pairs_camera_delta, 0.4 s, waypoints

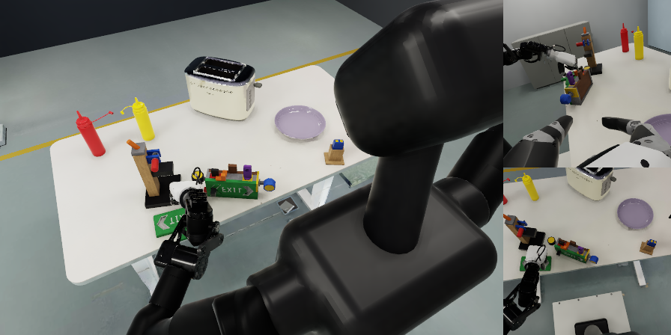R 302 -203 955, -94 35 -7, -26 -55 79, 29, tips -21 116 185, -22 167 203, -34 117 152, -55 123 145, -76 129 139. L -165 119 926, 12 60 79, -32 -73 60, 15, tips 21 137 171, 23 188 182, 30 145 130, 52 150 125, 74 154 119. Camera 811, 0 -66 -75

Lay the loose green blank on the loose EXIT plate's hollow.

R: position x=+0 y=+0 z=+0 rotation rx=-0.1 ry=+0.1 rz=-0.1 grip=+7 index index_x=+0 index_y=+0 index_z=+0 | L: position x=+1 y=+11 z=+6 rotation rx=-1.2 ry=+0.5 rz=-0.4 grip=-15 index index_x=+0 index_y=+0 index_z=+0
